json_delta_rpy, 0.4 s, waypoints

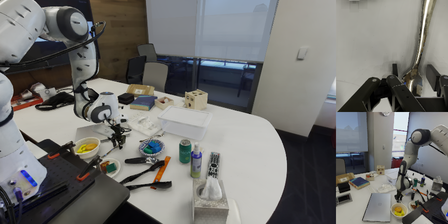R 444 67 10, -1 0 -100, -6 100 0, 47. Camera -61 -624 649, 75 48 -46, 52 -85 -2

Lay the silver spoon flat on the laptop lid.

{"arm": {"position": {"x": -15.6, "y": 4.6, "z": 6.0}, "rotation": {"roll": 0.1, "pitch": -0.8, "yaw": -4.1}}}
